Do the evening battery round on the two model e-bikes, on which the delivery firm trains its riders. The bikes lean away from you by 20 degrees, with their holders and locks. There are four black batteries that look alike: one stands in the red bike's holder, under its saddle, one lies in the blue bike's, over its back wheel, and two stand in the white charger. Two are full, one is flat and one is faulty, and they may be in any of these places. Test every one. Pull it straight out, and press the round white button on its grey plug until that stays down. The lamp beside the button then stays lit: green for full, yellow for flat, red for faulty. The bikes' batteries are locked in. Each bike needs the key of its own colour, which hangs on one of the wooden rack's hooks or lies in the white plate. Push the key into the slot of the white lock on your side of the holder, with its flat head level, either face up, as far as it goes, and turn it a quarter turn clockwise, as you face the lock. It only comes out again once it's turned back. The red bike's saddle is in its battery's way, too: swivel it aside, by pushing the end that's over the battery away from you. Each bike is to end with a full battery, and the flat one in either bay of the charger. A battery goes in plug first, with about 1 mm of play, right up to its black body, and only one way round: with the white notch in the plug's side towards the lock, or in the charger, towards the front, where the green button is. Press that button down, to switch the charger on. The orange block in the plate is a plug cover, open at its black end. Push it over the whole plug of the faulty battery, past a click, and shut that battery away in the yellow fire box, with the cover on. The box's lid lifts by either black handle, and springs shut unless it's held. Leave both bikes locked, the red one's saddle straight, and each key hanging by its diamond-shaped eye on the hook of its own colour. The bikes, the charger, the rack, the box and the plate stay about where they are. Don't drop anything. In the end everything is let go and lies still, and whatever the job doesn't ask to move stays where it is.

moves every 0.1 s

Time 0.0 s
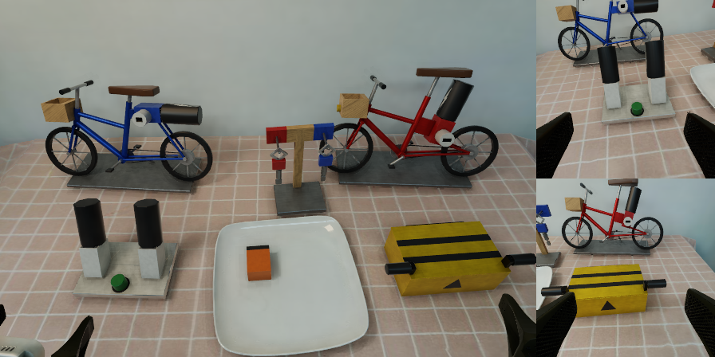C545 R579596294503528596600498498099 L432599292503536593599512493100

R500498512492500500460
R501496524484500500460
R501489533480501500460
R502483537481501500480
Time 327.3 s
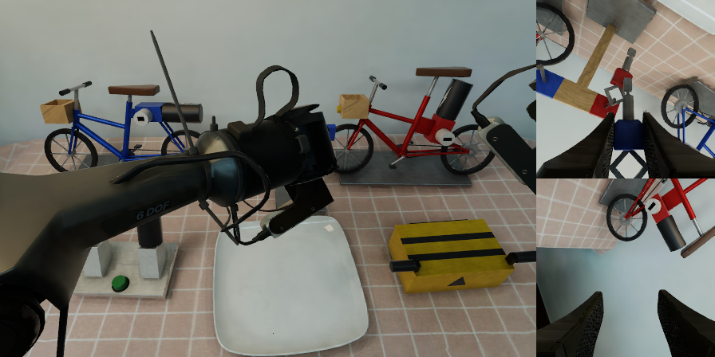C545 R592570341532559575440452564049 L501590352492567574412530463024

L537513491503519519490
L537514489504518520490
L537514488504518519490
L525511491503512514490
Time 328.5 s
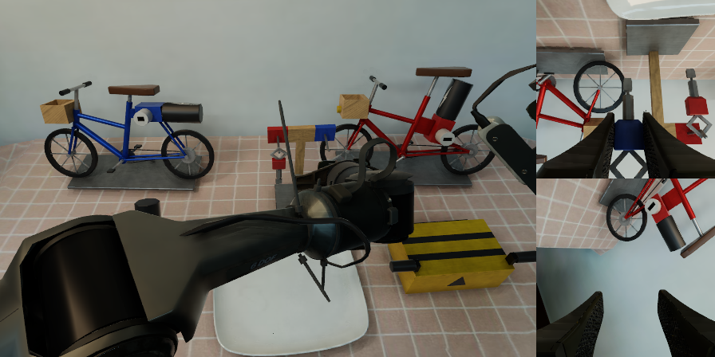C545 R592570341532558575440452563049 L524599350500560580400500501024

L497507512
L497506512
L497506511
L497505511
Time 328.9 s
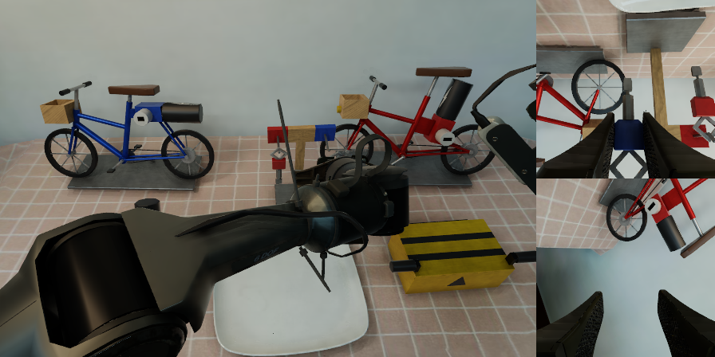C545 R592570341532558575440452563049 L525600354501560580400499502024

L497506511
L497506510
L497506507
L497506504
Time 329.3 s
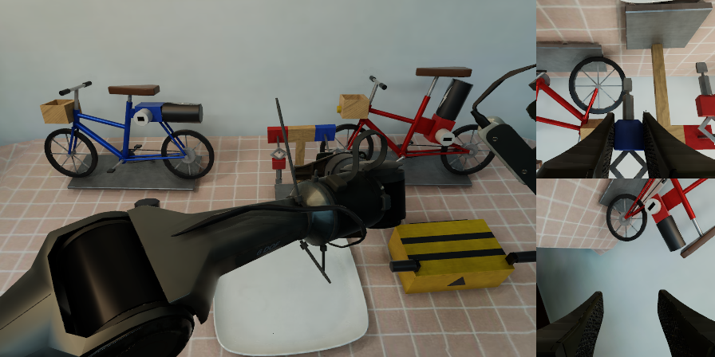C545 R592570341532558575440452563049 L525600356500559581400498502024

L497506501
L497505501
L497504501
L497503501
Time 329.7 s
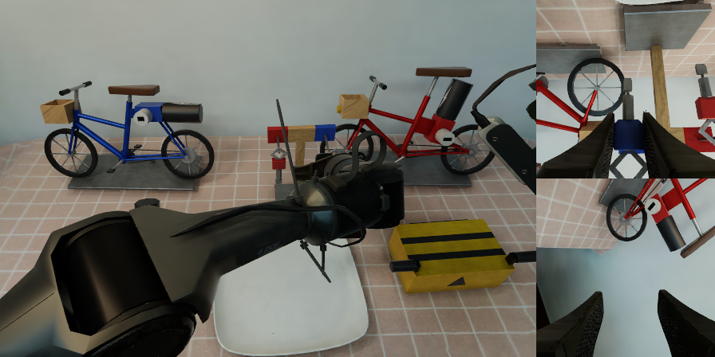C545 R592570341532558575440452563049 L524601356500559581400498502024

L498502500
L499502499
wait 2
L498502502
L497504504
L496505506
L496506507
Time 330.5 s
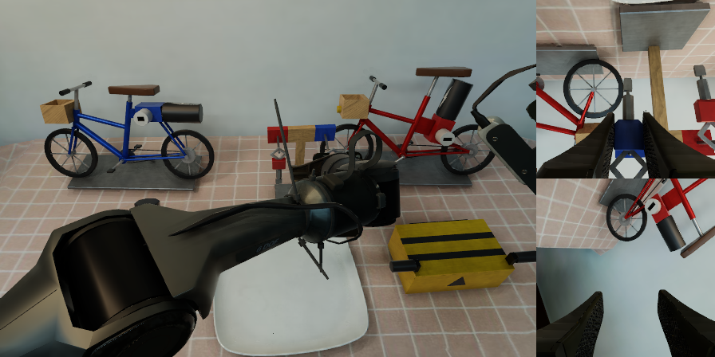C545 R592570341532558575440452563049 L523602358499560580400497501024

L497504505
L499502503
hold
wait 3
L500500503
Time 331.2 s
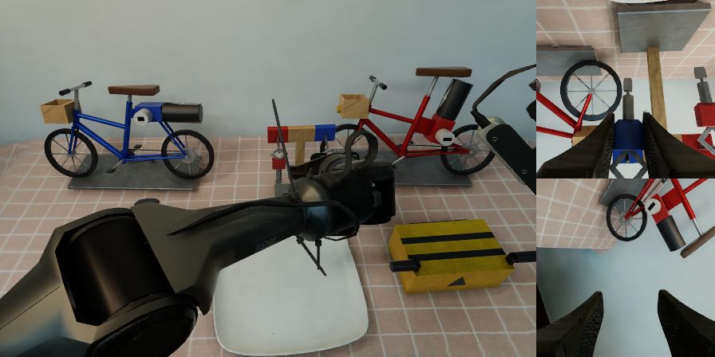C545 R592570341532558575440452563049 L523603359499560580400497501024

L500499506
L500499508
L501497509
L502497509
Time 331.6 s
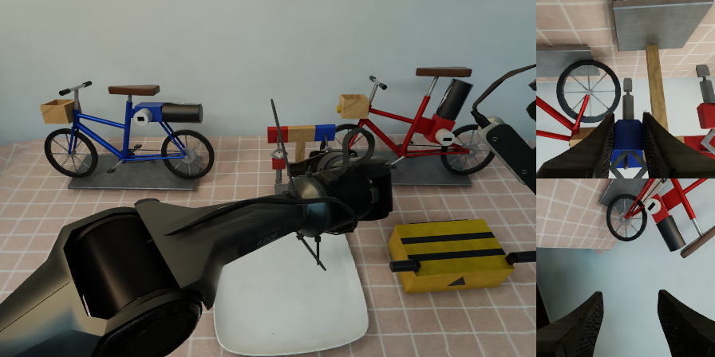C545 R592570341532558575440452563049 L522603361499559580400496502024

L503497508
L502499507
L502501507
L502502507
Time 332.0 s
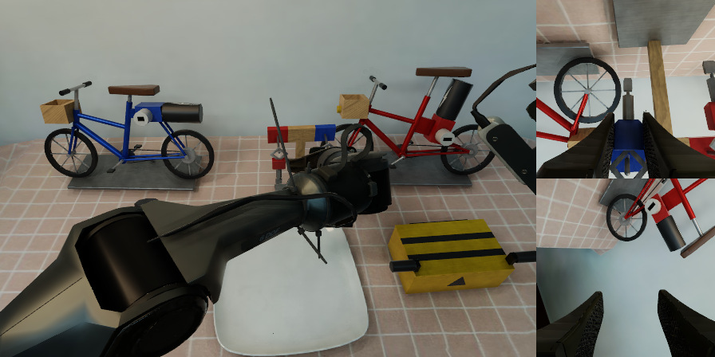C545 R592570341532558575440452563049 L522604363499559580400496502024

L502502507
L502503505
L502504503
L502502502
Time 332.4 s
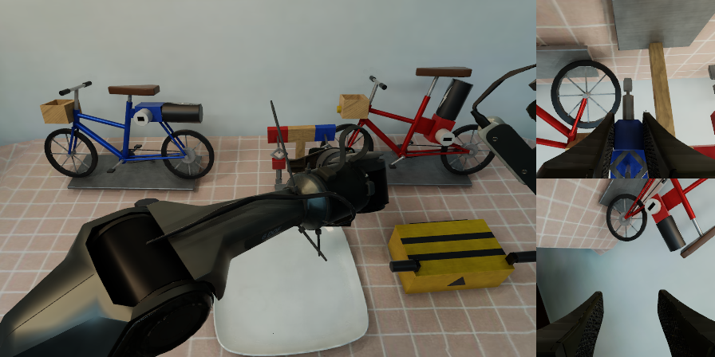C545 R592570341532558575440452563049 L522606365499560580400495502024

L502500501
L501498501
L501497501
L501497501
L501497500
L501497500
L501497500
L501497500
L501498500
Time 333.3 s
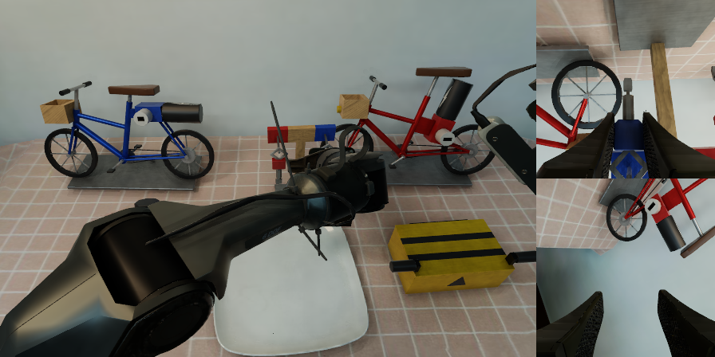C545 R592570341532558575440452563049 L523606365499560580400496502024

hold
hold
hold
L500499500500500500527
L500499500500500500527
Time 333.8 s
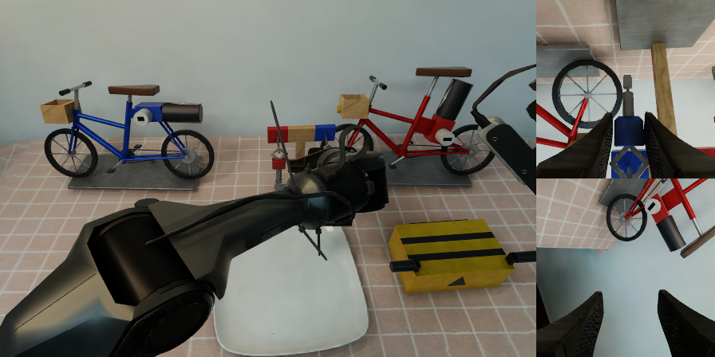C545 R592570341532558575440452563049 L523605365499560580400497502036

L500499500500500500522
L500500500500500500505
hold
hold
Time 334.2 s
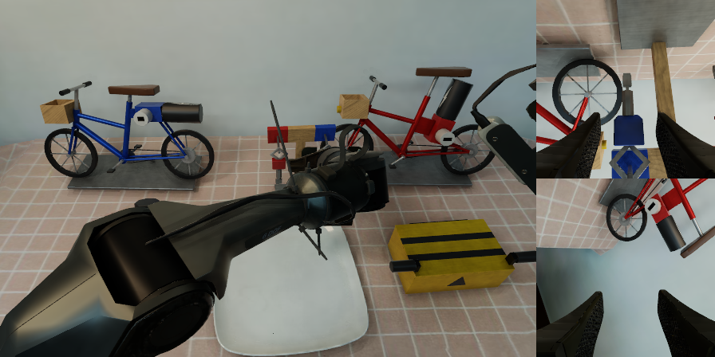C545 R592570341532558575440452563049 L523605365499560580400497502049

hold
hold
hold
hold
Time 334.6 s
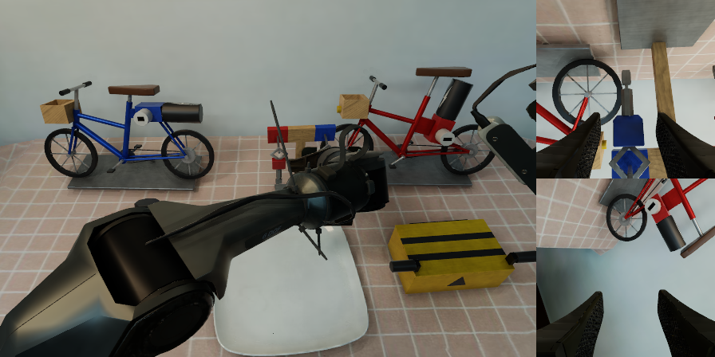C545 R592570341532558575440452563049 L523605365499560580400497502049

hold
L500495493
L500490486
L498483476
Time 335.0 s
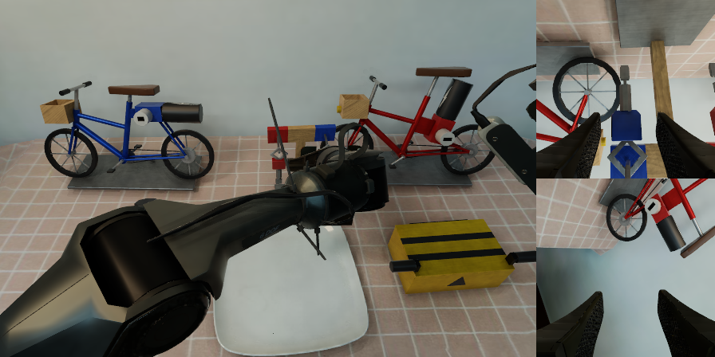C545 R592570341532558575440452563049 L523604364500560580400498502049

L501478467
L499475461
L498472459
L482466469501498500500
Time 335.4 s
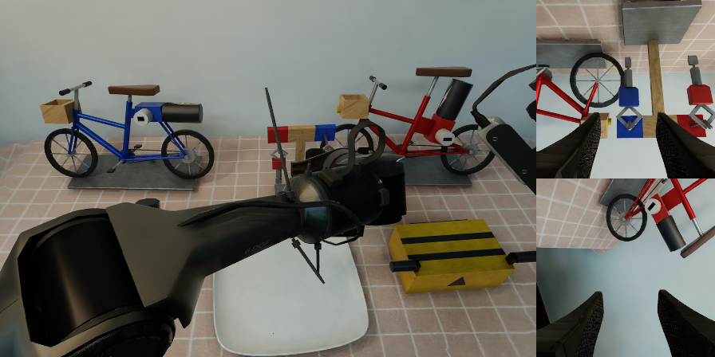C545 R592570341532558575440452563049 L523595352501560580400499503049

L468461479501496498500
L453460492502493496500
L444461501502492496500
L444469504502492496500
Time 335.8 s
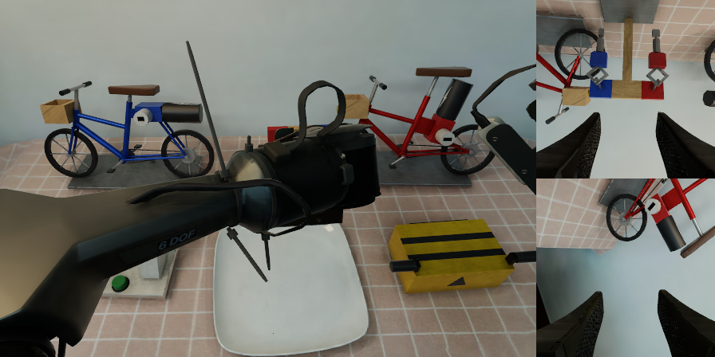C545 R592570341532558575440452563049 L510581350500557582400504497049

L450475503501493497500
L457480501501494497500
L472488500500497498500
L472489498501497498500
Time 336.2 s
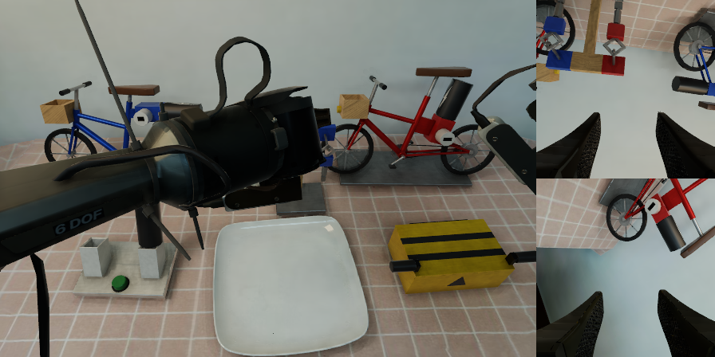C545 R592570341532558575440452563049 L496573351496556583401508490049

L468488497501497497500
L462485497501496497500
L471489498501497498500
L471491497501497498500
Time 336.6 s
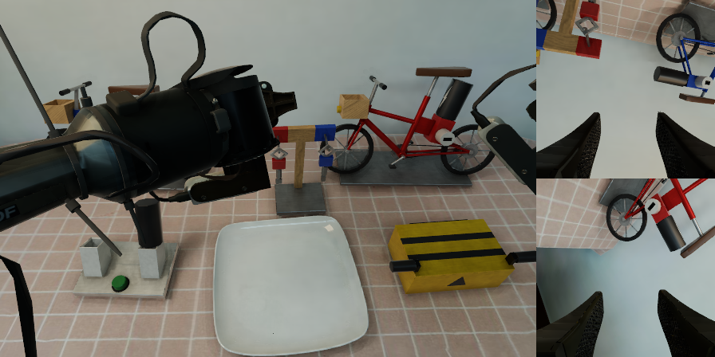C545 R592570341532558575440452563049 L486568350494555583402512485049

L467492495501496498500
L461490493501496497500
L470492495501497498500
L470494494501497498500
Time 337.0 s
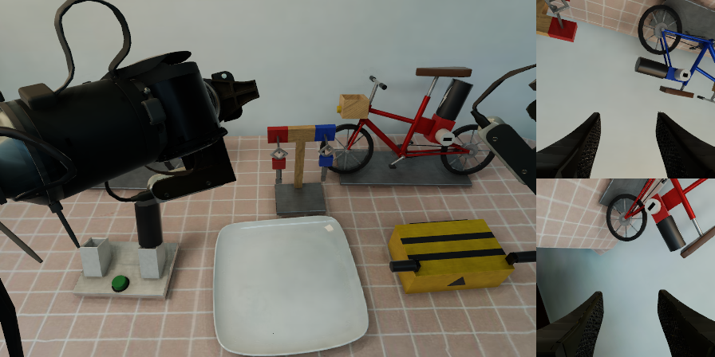C545 R592570341532558575440452563049 L475564349492553584403516481049

L467495493501496498500
L461494491501495498500
L470496493501496498500
L470498492501496498500
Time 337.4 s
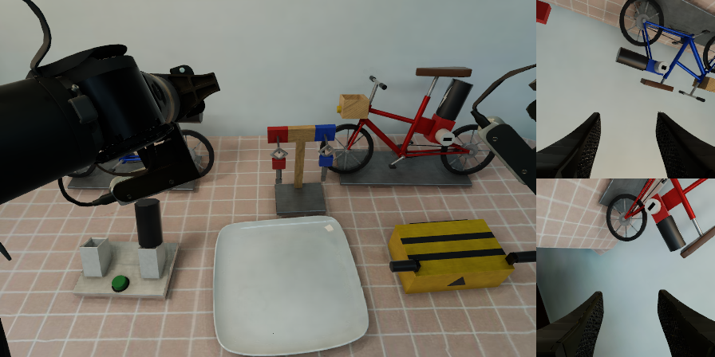C545 R592570341532558575440452563049 L464561347489552585405519475049

L467499491501496498500
L460499489501495498500
L471500491501496499500
L471502490501496499500
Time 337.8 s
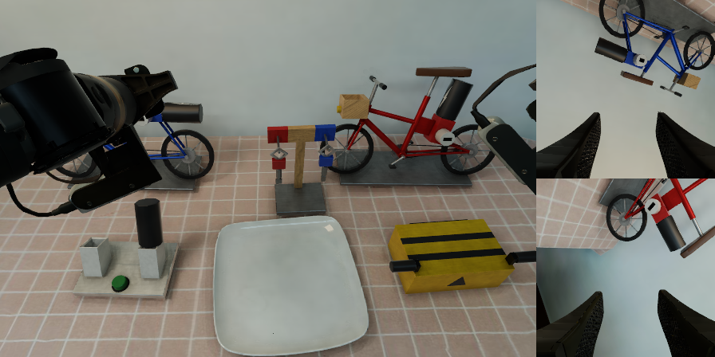C545 R592570341532558575440452563049 L452560344485551585407522470049

L468503488501495499500
L462503487501494498500
L471503490501495498500
L477505491501496499500
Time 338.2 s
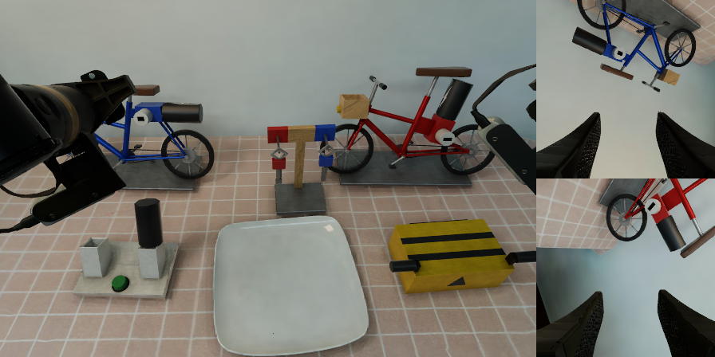C545 R592570341532558575440452563049 L442560340480550584410525464049

L480506492500496499500
L481505492500497499500
L483504493501497499500
L487504493500498500500
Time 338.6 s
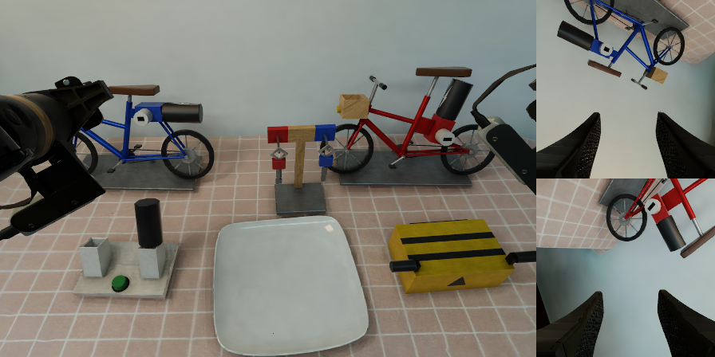C545 R592570341532558575440452563049 L436560338478549584412526461049

L490505494500498500500
L491504496
L491504496500499500500
L491504496500499500500
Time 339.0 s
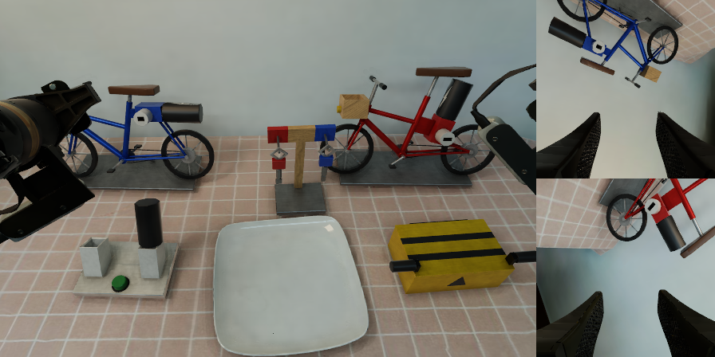C545 R592570341532558575440452563049 L432561337476549584413527459049

L492504496500499500500
L495504497
L498504498
L499504499
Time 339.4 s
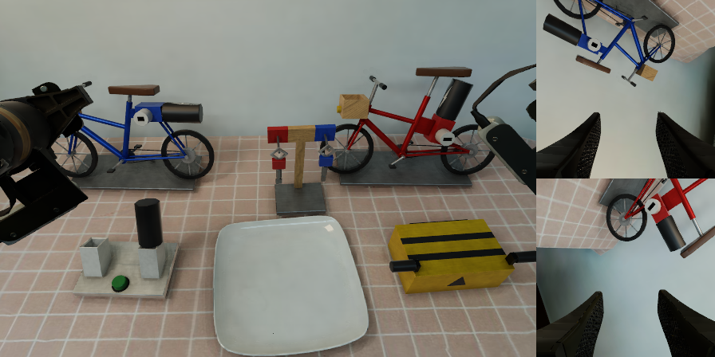C545 R592570341532558575440452563049 L431561336475548584413528458049

L500504499
L500504499
L500504499
L500503499
hold
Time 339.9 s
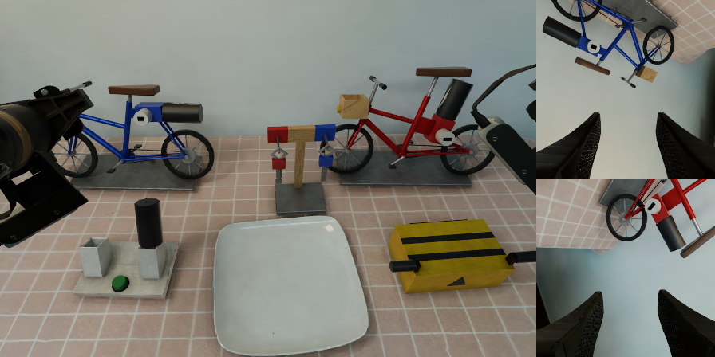C545 R592570341532558575440452563049 L431562336475549584413527458049

hold
hold
hold
hold
